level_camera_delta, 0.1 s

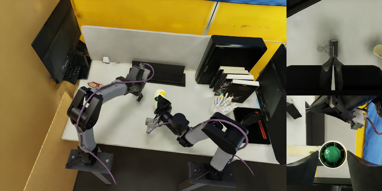R 106 801 488, -61 3 79, 0 -100 4, 59. L -1 862 586, 32 78 54, 86 0 -51, 1. Camera 957, 2 84 55, 100 -3 0

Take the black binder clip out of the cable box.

R495520494501497493459 L498511490498502501499
